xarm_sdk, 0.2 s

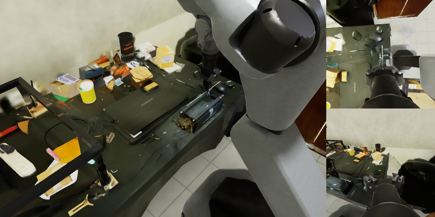R 304 -324 163, 80 22 -56, 25 -97 -1, 90. L 256 -54 106, -1 -10 -99, -100 2 1, 2. Camera -128 607 703, 50 -53 -68, -73 -69 0
right.set_servo_cartesian([303.9, -323.6, 163.0, -178.7, -55.9, 13.6])
right.set_gripper_position(850)
left.set_servo_cartesian([255.7, -53.8, 106.0, 179.7, -5.8, -90.9])
left.set_gripper_position(23)

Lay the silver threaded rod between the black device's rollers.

left.set_servo_cartesian([251.9, -54.7, 104.0, 179.5, -6.0, -91.0])
left.set_gripper_position(0)
